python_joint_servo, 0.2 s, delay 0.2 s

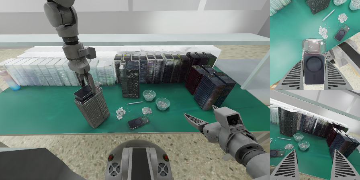R joints -156 6 6 -166 -20 -25 16, 107 -271 292, 92 -3 -40, 10 -95 30, 119. L joints -53 29 155 -87 -117 64 -18, 249 287 319, 0 0 -100, -52 -86 0, 73. Base. Camera -225 26 688, 78 0 -63, 0 -100 0
right.servo_j([-2.715, 0.110, 0.101, -2.903, -0.345, -0.430, 0.275])
right.gripper.move(0.119)
left.servo_j([-0.928, 0.513, 2.698, -1.514, -2.042, 1.110, -0.315])
left.gripper.move(0.073)
base.move(0.000, 0.000, 0.000)

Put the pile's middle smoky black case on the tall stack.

left.servo_j([-0.920, 0.496, 2.731, -1.501, -2.029, 1.079, -0.349])
left.gripper.move(0.068)
